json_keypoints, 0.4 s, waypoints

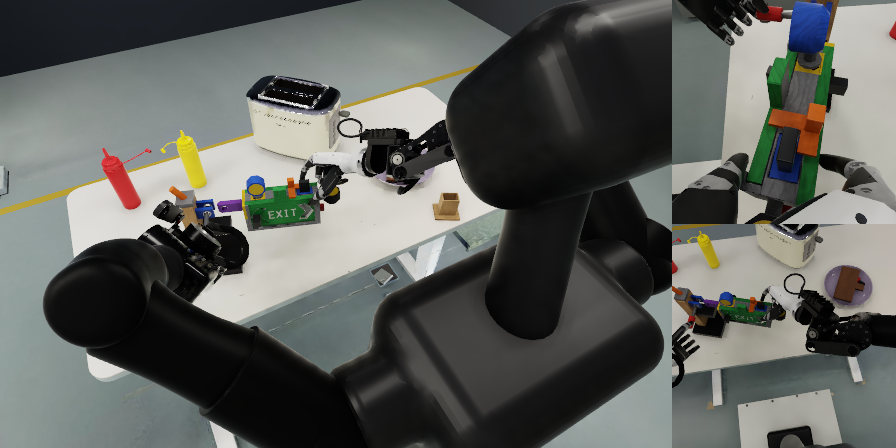R 480 32 187, 8 75 -65, 99 -12 -1, 53, tips -21 107 187, -20 177 202, -34 117 152, -55 123 145, -76 129 139. L 481 255 167, 86 -50 -10, 17 47 -87, 17, tips 21 135 171, 23 190 182, 30 145 130, 52 150 125, 74 154 119. Camera -105 274 811, 58 -31 -75, -47 -88 0
{"right": {"points": [469.7, -59.0, 265.2, 443.6, 35.8, 187.4, 515.7, 27.4, 186.8], "thumb": [-21.1, 107.2, 187.4], "index": [-20.0, 177.1, 202.3], "middle": [-33.8, 117.4, 151.8], "ring": [-54.9, 123.2, 145.2], "little": [-76.0, 129.3, 139.4]}, "left": {"points": [377.5, 314.4, 179.5, 484.0, 263.4, 151.1, 477.8, 246.0, 183.4], "thumb": [20.8, 135.2, 171.1], "index": [22.6, 189.5, 182.5], "middle": [30.3, 145.3, 130.4], "ring": [52.2, 150.1, 124.8], "little": [73.6, 154.0, 119.1]}}

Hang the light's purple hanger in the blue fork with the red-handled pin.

{"right": {"points": [475.1, -44.9, 263.9, 472.5, 47.0, 185.7, 497.7, 44.0, 185.5], "thumb": [-21.1, 105.9, 187.7], "index": [-19.8, 177.9, 202.2]}, "left": {"points": [377.3, 313.8, 179.6, 482.5, 259.3, 158.6, 479.2, 249.9, 176.0], "index": [22.6, 189.4, 182.5], "little": [73.5, 154.0, 119.0]}}
